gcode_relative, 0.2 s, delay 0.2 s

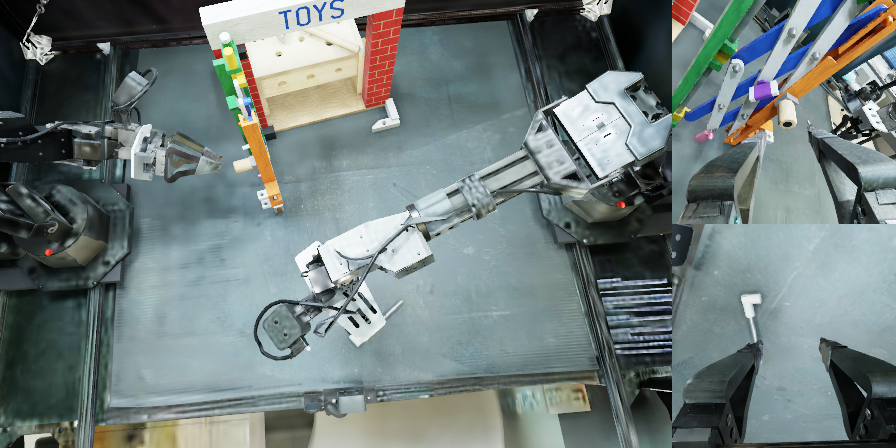R -175 -1 86, -7 -2 -100, 84 54 -7, 49. L 51 184 159, -7 -97 -24, -69 -13 71, 34. Camera -290 14 818, 32 -2 -95, -8 -100 -1

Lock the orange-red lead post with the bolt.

T1 G91 G1 X-9.9 Y-2.4 Z-8.6 A-1.0 B-1.9 C0.7 S49.1
T2 G91 G1 X0.0 Y0.0 Z0.0 A0.0 B0.0 C0.0 S34.9
